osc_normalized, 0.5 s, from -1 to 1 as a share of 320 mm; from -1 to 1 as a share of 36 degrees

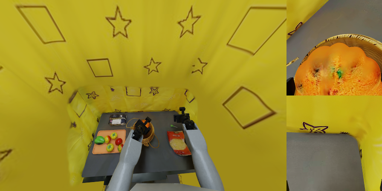R 588 -290 254, 78 -7 -63, 1 -99 12, 89. L 502 46 239, 65 -28 -70, -59 -77 -25, 81. Base. Camera 158 61 985, 69 0 -73, 0 -100 0

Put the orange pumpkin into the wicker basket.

[0.000, 0.000, 0.000, 0.000, 0.000, 0.000, -0.97, 0.047, 0.013, -0.261, 0.029, -0.001, 0.029, 0.10, 0.000, 0.000, 0.000]
